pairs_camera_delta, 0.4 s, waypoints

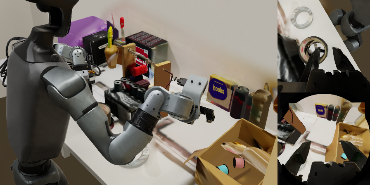R 156 56 877, 38 14 91, 86 30 -41, 82. L -185 43 1084, 13 99 -9, -98 11 -18, 32. Camera 708, 0 -85 -53

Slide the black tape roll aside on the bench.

R: position x=+0 y=+0 z=+0 | L: position x=-2 y=+22 z=+14 rotation rx=+0.0 ry=+0.1 rz=-0.1 grip=-1
